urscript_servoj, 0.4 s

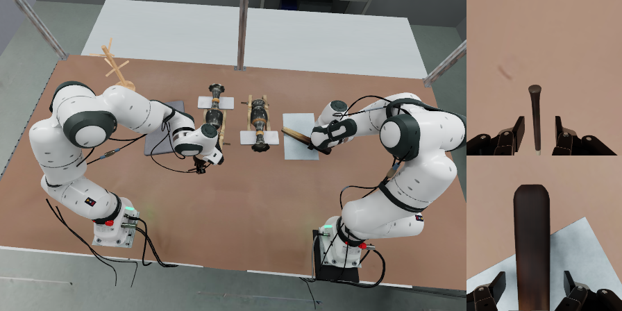R joints 0 17 11 -143 -12 162 138, 457 -425 24, 1 1 -100, -90 44 0, 74. L joints -25 23 -29 -136 24 139 -4, 256 183 19, -10 23 -97, -93 -36 1, 41. Camera -183 -18 1175, 42 2 -91, 8 -100 2
servoj([-0.0085, 0.3032, 0.1915, -2.5042, -0.2058, 2.8358, 2.4126]) # right
rq_move(43) # right
servoj([-0.4318, 0.3947, -0.5013, -2.3713, 0.4137, 2.4288, -0.0676]) # left
rq_move(138) # left

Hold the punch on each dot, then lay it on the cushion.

servoj([-0.0066, 0.3100, 0.1904, -2.4984, -0.2057, 2.8335, 2.4140]) # right
rq_move(41) # right
servoj([-0.4404, 0.3851, -0.4903, -2.3757, 0.4134, 2.4331, -0.0658]) # left
rq_move(140) # left
